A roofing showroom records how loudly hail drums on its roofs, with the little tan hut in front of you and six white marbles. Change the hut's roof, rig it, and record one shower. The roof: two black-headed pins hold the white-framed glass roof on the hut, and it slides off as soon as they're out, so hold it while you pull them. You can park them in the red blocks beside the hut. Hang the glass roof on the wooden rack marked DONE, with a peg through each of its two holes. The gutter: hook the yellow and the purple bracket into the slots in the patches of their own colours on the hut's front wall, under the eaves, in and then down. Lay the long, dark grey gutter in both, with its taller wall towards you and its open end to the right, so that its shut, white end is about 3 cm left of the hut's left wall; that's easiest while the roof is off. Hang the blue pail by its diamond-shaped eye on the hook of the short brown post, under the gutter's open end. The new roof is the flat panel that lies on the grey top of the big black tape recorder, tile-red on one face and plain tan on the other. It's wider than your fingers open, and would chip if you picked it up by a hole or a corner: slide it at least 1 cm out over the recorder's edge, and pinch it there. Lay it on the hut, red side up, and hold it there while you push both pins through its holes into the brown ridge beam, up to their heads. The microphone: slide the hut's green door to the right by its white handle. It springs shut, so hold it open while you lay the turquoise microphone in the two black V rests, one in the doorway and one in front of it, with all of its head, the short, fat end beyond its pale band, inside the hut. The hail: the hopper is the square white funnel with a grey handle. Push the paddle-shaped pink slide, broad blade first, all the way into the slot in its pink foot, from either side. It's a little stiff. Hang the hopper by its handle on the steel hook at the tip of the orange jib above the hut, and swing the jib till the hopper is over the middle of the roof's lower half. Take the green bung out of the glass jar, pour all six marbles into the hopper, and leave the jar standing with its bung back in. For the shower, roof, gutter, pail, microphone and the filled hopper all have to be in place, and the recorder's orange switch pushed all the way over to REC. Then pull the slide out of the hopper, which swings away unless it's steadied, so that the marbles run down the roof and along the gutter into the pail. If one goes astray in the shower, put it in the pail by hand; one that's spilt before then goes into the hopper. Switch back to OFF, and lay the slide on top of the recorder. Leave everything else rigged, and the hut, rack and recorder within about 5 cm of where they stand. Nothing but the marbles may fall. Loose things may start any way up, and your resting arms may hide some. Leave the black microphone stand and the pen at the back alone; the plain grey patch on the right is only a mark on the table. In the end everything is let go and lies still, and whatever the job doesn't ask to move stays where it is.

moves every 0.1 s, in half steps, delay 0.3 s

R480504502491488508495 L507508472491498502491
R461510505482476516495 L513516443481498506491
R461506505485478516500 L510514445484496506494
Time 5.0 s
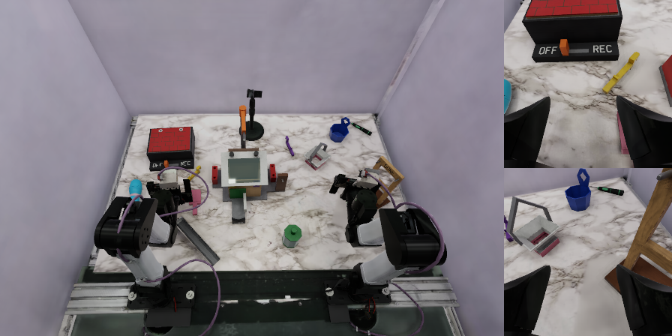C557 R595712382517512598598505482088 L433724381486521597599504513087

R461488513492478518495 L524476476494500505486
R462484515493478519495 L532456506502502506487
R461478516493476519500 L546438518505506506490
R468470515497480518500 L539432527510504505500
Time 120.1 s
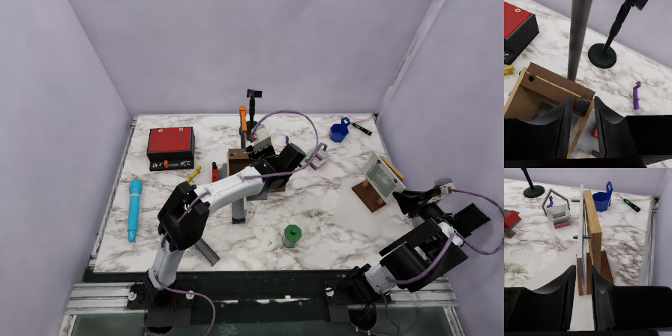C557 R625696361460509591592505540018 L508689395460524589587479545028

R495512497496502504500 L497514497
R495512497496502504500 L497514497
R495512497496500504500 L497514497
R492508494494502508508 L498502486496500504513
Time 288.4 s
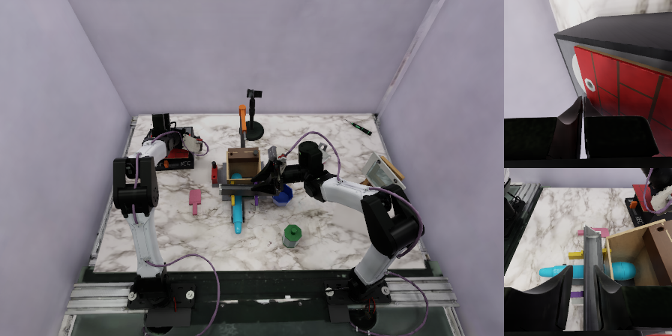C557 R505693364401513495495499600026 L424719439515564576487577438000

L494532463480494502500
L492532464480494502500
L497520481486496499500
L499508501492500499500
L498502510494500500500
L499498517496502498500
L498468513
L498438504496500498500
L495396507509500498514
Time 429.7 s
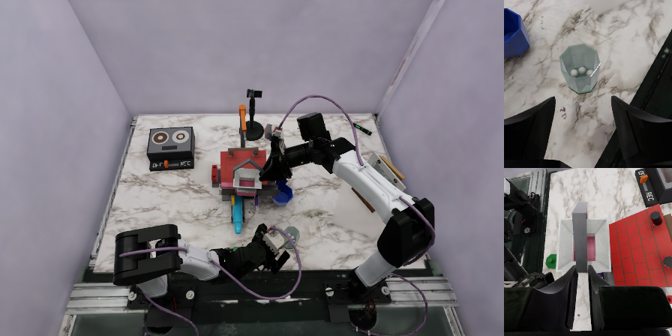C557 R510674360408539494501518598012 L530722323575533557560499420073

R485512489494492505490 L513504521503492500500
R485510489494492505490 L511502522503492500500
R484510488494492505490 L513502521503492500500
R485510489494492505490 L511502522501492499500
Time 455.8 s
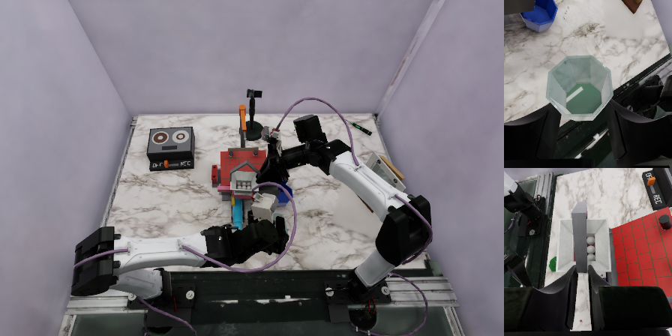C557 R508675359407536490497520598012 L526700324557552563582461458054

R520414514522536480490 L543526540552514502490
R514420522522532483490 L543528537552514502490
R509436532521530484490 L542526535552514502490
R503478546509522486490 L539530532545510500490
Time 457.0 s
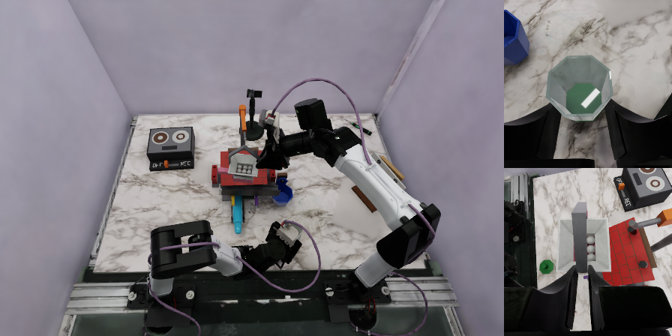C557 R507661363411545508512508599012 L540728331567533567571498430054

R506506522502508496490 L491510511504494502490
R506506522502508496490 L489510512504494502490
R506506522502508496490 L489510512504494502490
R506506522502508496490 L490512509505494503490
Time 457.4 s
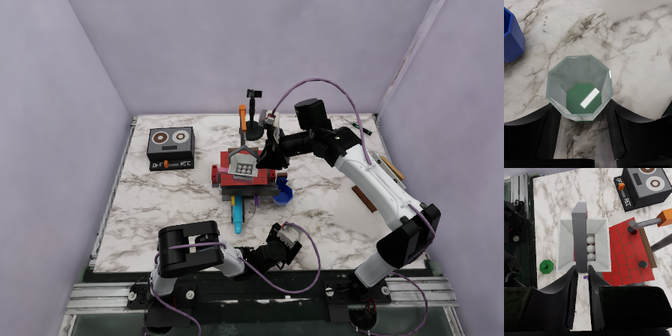C557 R507661363411545508512508599012 L540731331567533567571499430054

R506506522502508496490 L491508511504494502490
R504504520502508496490 L492502509506494500490
R505504517500506497490 L492496512506494498490
R501502510 L494496511506494498490
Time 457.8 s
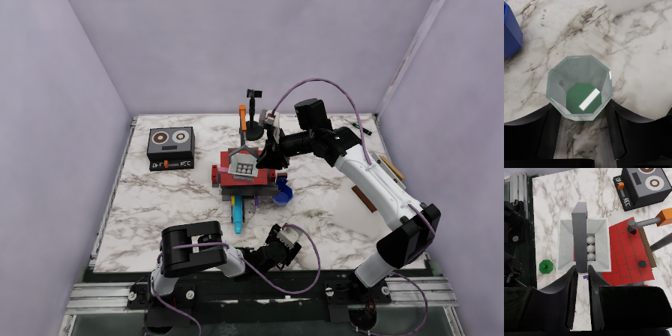C557 R507661363411545508513507599012 L540734331566535567571500430054

R501502504 L492496512504494499490
L491496511504494499490
L491496511506494500490
L492496509506494500490
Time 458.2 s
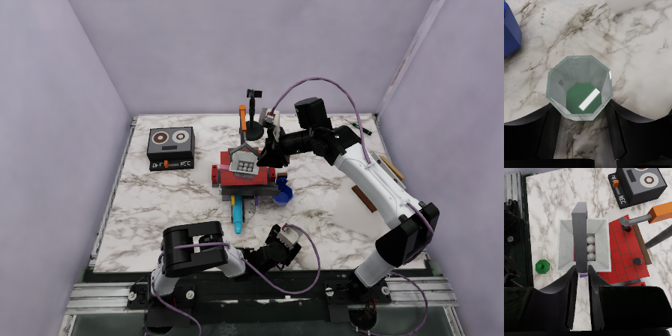C557 R508661365412546511515506599012 L540734331566535567571500430054

L492496509506494500490
L492496512504494499490
L491496514504494499490
L491496514506494500490
L492496509504494499490
L492496509504494499490
L492496509504494499490
L491496511504494499490
L492496509504494499490
L492496509504494499490
L492496509504494499490
L491496511504494499490
L491496511504494499490
L492498509504494499490
L494496508504496499490
L494498508504496499490
L494498508504496502490
L494498508
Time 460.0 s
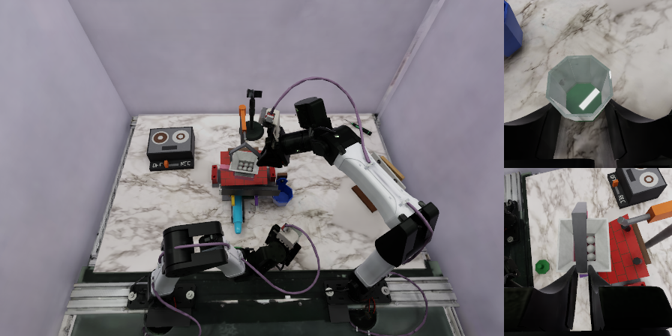C557 R508661366412547511516507598012 L539734331566534567571500430054

L494498508
R501500513 L494498508503496500517
R500500527501498499490 L495498507503496500517
R500498540 L494498505503496500529
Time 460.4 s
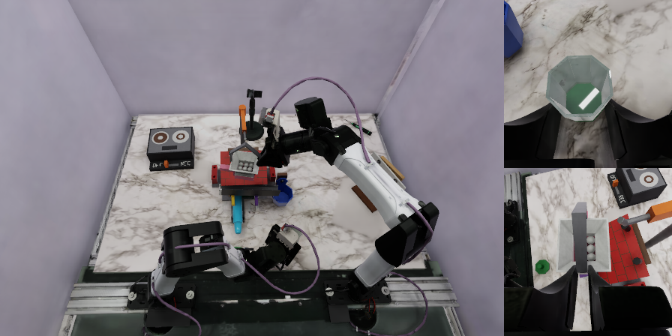C557 R508661366412547511516507598012 L539734331566534567571501430054

R499500544 L494500505503496500515
R497500542 L480494496503494503511
R495496539503494500490 L467488487501492504500
R491498538507494505490 L448482474499490508500
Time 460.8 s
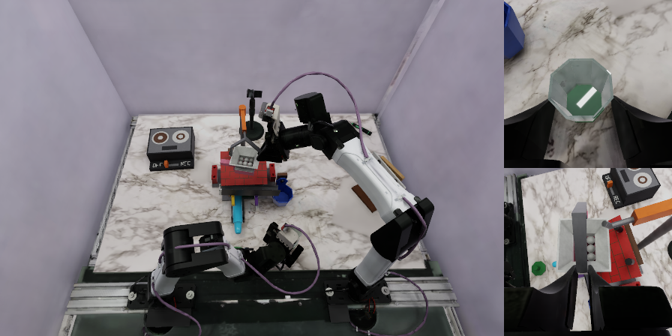C557 R508661371413547513518507598012 L540733332566533568571501430078

R488502532511494506490 L441470464499492508500
R491516514508492506490 L433458463498486510495
R491524502508492506490 L423462470495478515495
R492534497505492506490 L418458479492470515481
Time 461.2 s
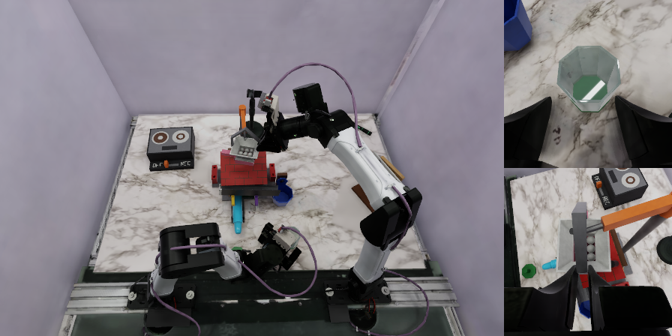C557 R508661379414548515521506598012 L535733330563534569573503432084

R493538493503492503490 L413452486491462514485
R495520491507492505490 L411448490491458511489
R496502493508492506490 L429462496492464509500
R498508489507492505490 L424468492494464508487
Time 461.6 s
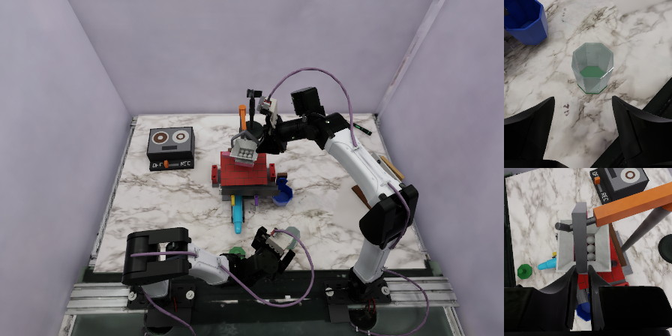C557 R508667381414549515521507598012 L528723325559535573577503436070

R501510486504494502490 L411478490493462507488
R502514485501494501490 L396476482494460505491
R505514485 L391472479493458501488
R505514485 L388474479493454498488
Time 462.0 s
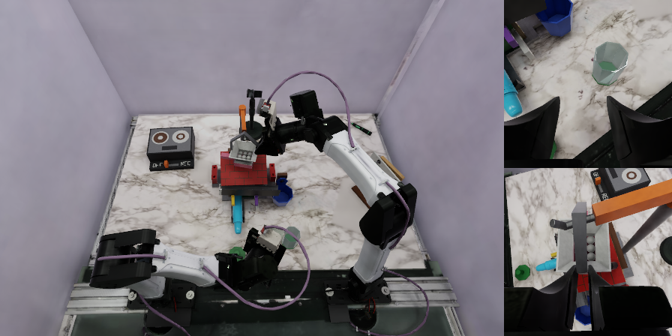C557 R507668381413547514520507598012 L519716322547539579585501448057

R505514485 L395484484494458500492
R505514485 L409504482493458495500
R504514483 L423516480491458490500
R505512485 L444514485494466490500
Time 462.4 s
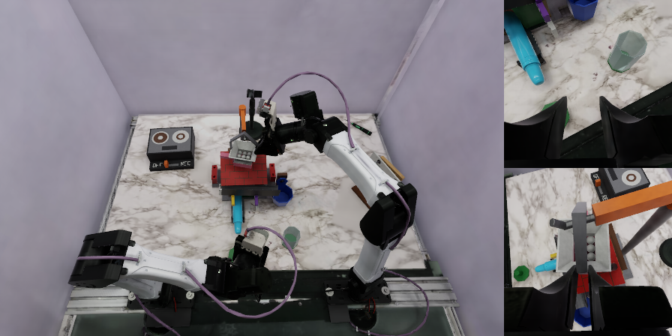C557 R507668381412546514519506598012 L508713317536543583592496462041

R505512485497496497490 L452518497500474500500
R505512485496496496490 L457518509504482507500
R505512485495496497490 L461516510506488513500
R504512483495496497490 L465516509506494516500
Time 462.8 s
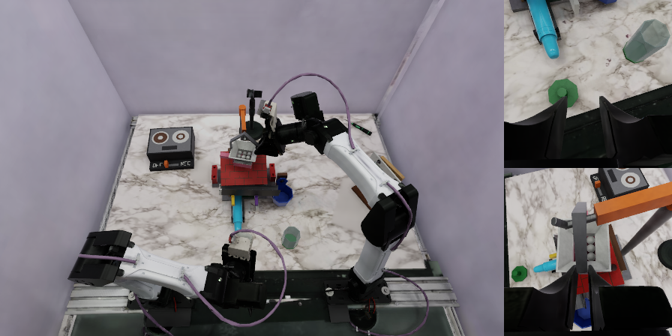C557 R507669381412545514518504598012 L500716313526548584597489477041

R504512483495498497490 L464516508507496517500
R504512483495498497490 L464518508507496520500
R504512483495498497490 L461522508507498520500
R505512485493498495490 L458522507506498522500
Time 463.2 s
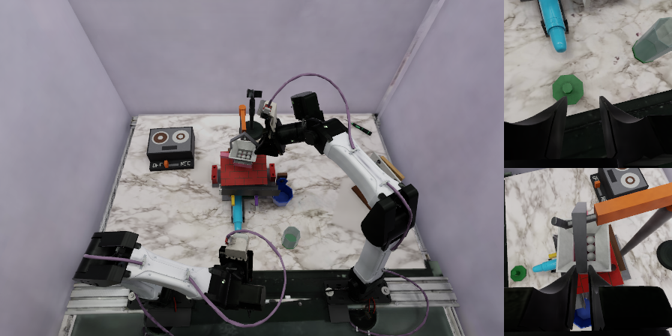C557 R507669381412545515518504598012 L498718313521549584598489482041

R504512486493498495490 L460520506507498520500
R504512486493498495490 L464514505506498519500
R504512486493498495490 L467512505506498516500
R504512486493498495490 L468508507505498514500
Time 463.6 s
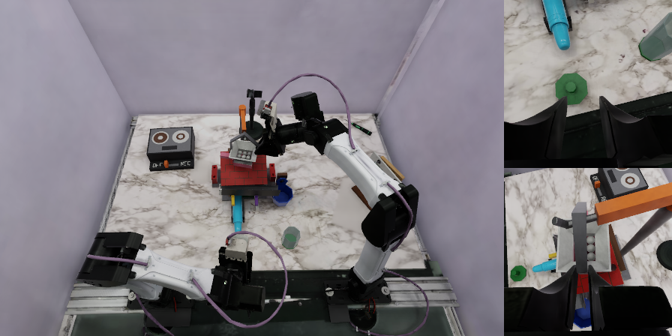C557 R507669381412545515518503598012 L497721313519550585598492482041

R504512486493498495490 L468506507505500514500
R504512486495498497490 L470504505505500514500
R504512486493498495490 L470504505505500514500
R504512489493498498490 L471504507505500514500
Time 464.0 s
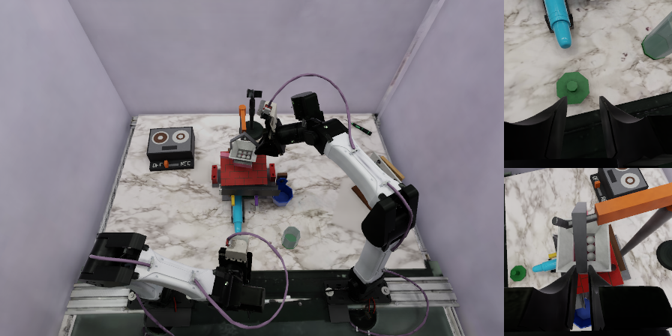C557 R507669381412545515518503598012 L497722313519550585598493482041

R502512490495498497490 L471504507505500514500
R503512492493500498490 L471502507505500514500
R502512490493498498490 L471504507505498514500
R503512492493500498490 L471504507505498514500
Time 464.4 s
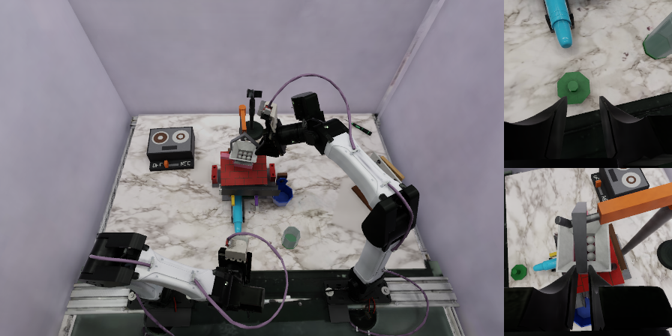C557 R507668380412545514517503598012 L496722313518550585598494482041

R501512492493498498490 L471502507505500514500
R501512492495500497490 L473502505506500513500
R501512492495500497490 L473502505506500513500
R501512492495500497490 L471504507505498514500
R503512495495500497490 L471502507505500514500
R503512495495500497490 L471502507505500514500
R503512495495500497490 L473502505506500513500
R502512493495500497490 L471504507506498513500
R503510495495500497490 L471504507505498514500
R503510495495500497490 L471502507505500514500
R503512495495500497490 L473502505506500513500
R503510495 L473502505506500513500
R503510495 L471502507506500513500
R503510495 L471504507505500514500
R500510494 L461504508506500519500
R500510494 L454502508507500523500
R502510496 L450504510508500527500
R503510495 L453502510507500526500
R503510495 L458502507507500523500
R502510496 L463502506506500519500
R502510496 L471500507506500513500
R502510496 L480500504505500509500
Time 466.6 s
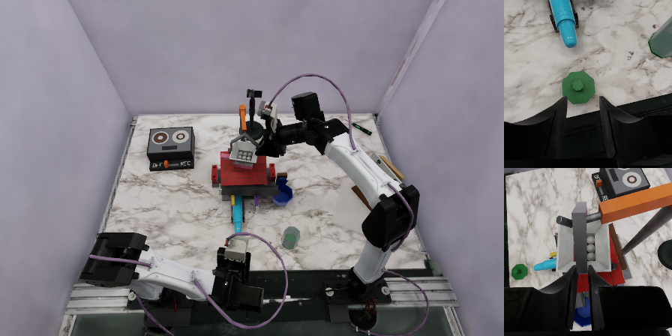C557 R507668380412545514517504598012 L495722313517550585598497482041

R502510496 L487500503505500506500
R502510496 L490500504504500504500
R502510496 L487500503504500504500
R503510497 L486500505505500506500
R503510497 L483500505505500509500
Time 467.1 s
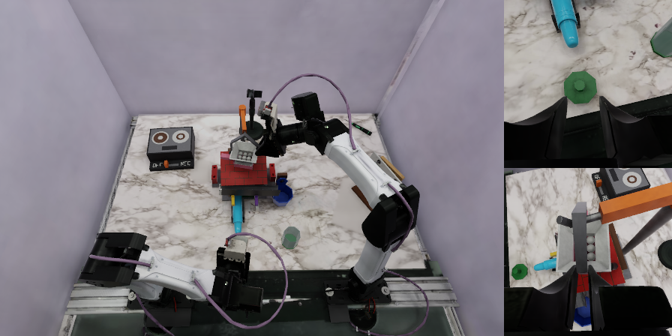C557 R507668380412545514517504598012 L494722313516550585598498482041

R503508497 L480500504505500509500
R500508497 L478502506504500510500
R502510496 L478502506505500512500
R502508496 L478502506505500512500
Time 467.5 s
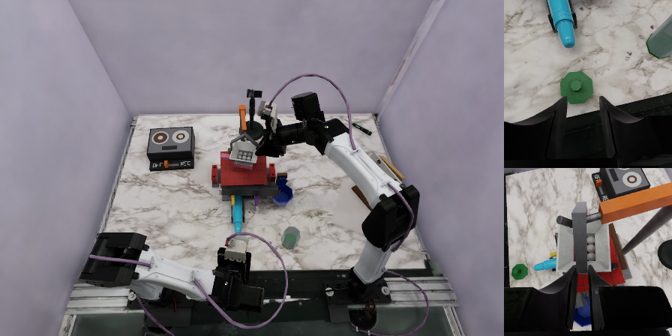C557 R507668380412545514517504598012 L495722313517550585598496482041

R501508499 L477502504505498512500
R503508497 L477502504505498512500
R503508497 L477502504505500512500
R500508497 L478500506505500512500
R500510497 L478500506505500512500
R500508497 L477500504505500512500
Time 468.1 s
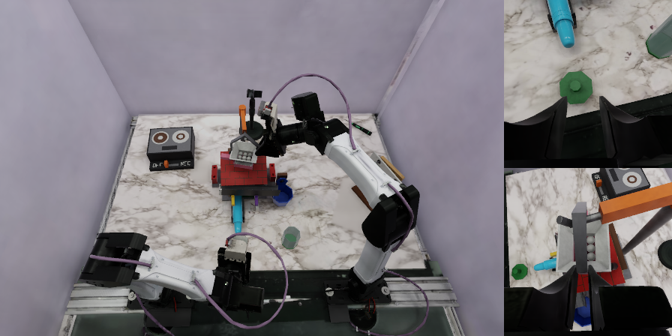C557 R507668380412545514517504598012 L496722313517550585598495483041

R503508497 L477500504505500512500
R503508497 L477500504505500512500
R503508497 L477500504505500512500
R500508497 L477500504505500512500
R500510497 L477500504505500512500
R500508497 L477500504505500512500
R501508499 L477500504505500512500
R503508497 L478500506505500509500
R503508497 L481500506505498509500
R503508497 L486498505504498504500
R500508497 L491498505
R500508497 L493498504
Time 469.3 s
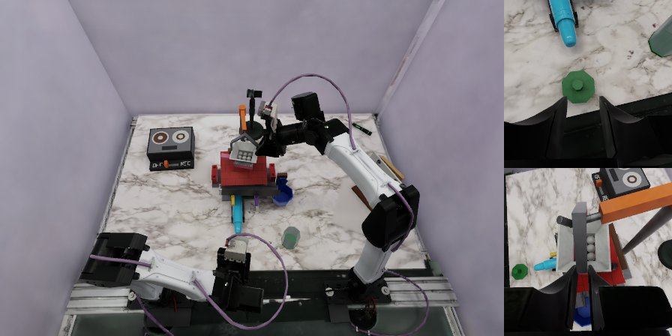C557 R507668380412545514517504598012 L494723313517550585598497482041

R500508497 L494496505
R503508497 L494496505
R501504499497500500515 L495508515
R500500500500500500515 L497520524
R500500500500500500514 L496520522
R492486512510500505518 L503520524
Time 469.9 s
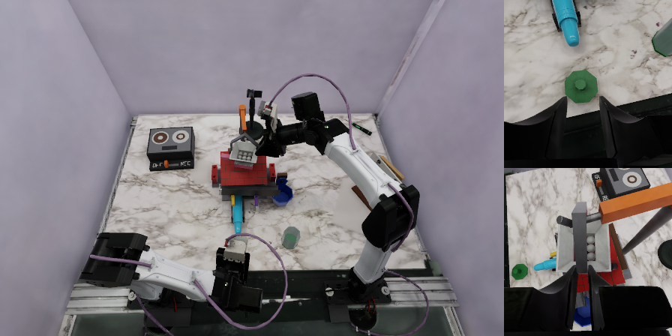C557 R507669380412546514517504598012 L494723313516550585598498483041

R489478521514500507516 L509518522503500500500
R489476523516500510512 L508520525
R487474525516500510500 L506516519
R485472529518500511500 L508514515
